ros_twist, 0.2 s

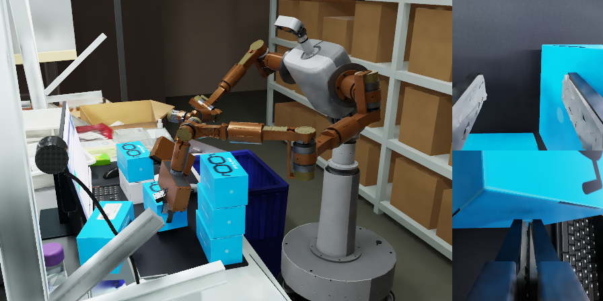R 676 158 598, 55 53 -65, 78 -5 62, 0. L 712 405 599, 19 -18 -97, 6 -98 19, 39. Camera 979 1677 1279, -32 -88 -34, -94 34 0

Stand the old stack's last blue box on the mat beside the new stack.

right_twist: {linear: {x: -0.055, y: -0.018, z: 0.022}, angular: {x: 0.00, y: -0.04, z: -0.08}}
right_gripper: {position: 0.000}
left_twist: {linear: {x: -0.003, y: -0.029, z: 0.024}, angular: {x: 0.00, y: 0.00, z: -0.24}}
left_gripper: {position: 0.040}
